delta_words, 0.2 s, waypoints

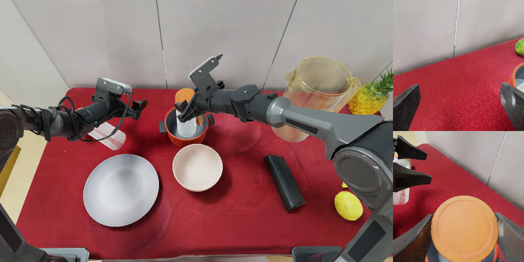R -15 519 430, -59 59 55, 67 -1 74, 68. L -195 575 473, 43 47 77, 89 -10 -44, 93. Camera 702, 2 85 53, 100 -2 0

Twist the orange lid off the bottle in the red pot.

R down 3 tipnear 1 close 16 L right 33 down 7 near 19 tipaway 3 cw 12 tipright 3 open 1
